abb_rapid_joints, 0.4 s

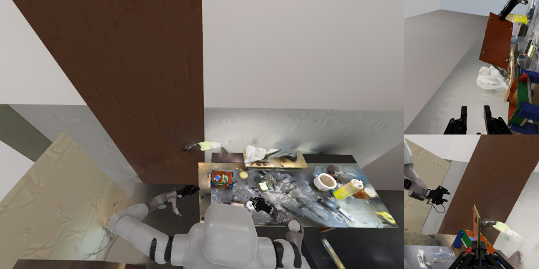R joints -33 29 20 -101 37 -43 72, 289 -212 187, 45 88 17, 77 -48 42, 3. L joints -44 59 94 -81 52 -37 70, 354 129 177, 24 -92 30, -9 -33 -94, 26. Camera -63 66 1197, 65 3 -76, 4 -100 -1
T_ROB_R: MoveAbsJ [-33.1,28.7,19.8,-100.9,36.7,-43.3,72.4], vmax, fine, tool0;
T_ROB_R: g_MoveTo 3.0;
T_ROB_L: MoveAbsJ [-44.0,59.2,94.3,-81.5,52.1,-36.7,70.2], vmax, fine, tool0;
T_ROB_L: g_MoveTo 25.7;

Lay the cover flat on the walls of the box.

T_ROB_R: MoveAbsJ [-15.6,38.1,9.3,-107.4,19.2,-49.8,70.1], vmax, fine, tool0;
T_ROB_R: g_MoveTo 0.0;
T_ROB_L: MoveAbsJ [-40.8,59.4,89.7,-81.4,53.3,-38.0,68.9], vmax, fine, tool0;
T_ROB_L: g_MoveTo 24.2;
